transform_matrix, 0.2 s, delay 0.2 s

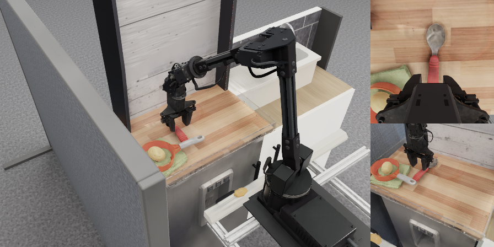R 301 80 45, 2 1 -100, -4 -100 -1, 36. Camera -285 444 701, 61 -40 -69, -55 -84 0
matrix: 0.999 -0.036 0.020 0.301 -0.036 -0.999 0.006 0.080 0.019 -0.007 -1.000 0.045; gripper: 0.036

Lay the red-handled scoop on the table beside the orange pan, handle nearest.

matrix: 0.999 -0.031 0.010 0.300 -0.031 -1.000 -0.002 0.079 0.010 0.002 -1.000 0.016
